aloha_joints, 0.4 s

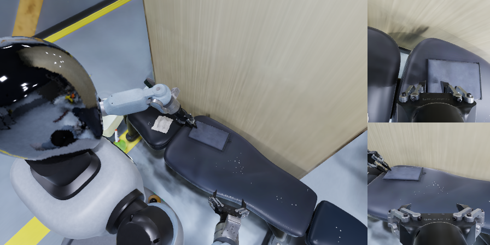R joints -112 77 71 137 19 -32 -40, 295 -310 122, 78 26 -57, 30 -95 -3, 104. L joints 20 -58 18 -94 -129 31 -62, 528 25 24, 29 -44 -85, 16 -85 50, 35. Camera -4 -303 964, 46 34 -82, 60 -80 0
[0.344, -1.015, 0.319, -1.635, -2.258, 0.549, -1.082, 0.34, -1.947, 1.349, 1.240, 2.389, 0.326, -0.561, -0.695, 1.00]

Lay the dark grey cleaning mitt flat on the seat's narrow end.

[0.347, -1.015, 0.320, -1.628, -2.254, 0.550, -1.075, 0.28, -1.947, 1.349, 1.240, 2.389, 0.326, -0.561, -0.695, 1.00]
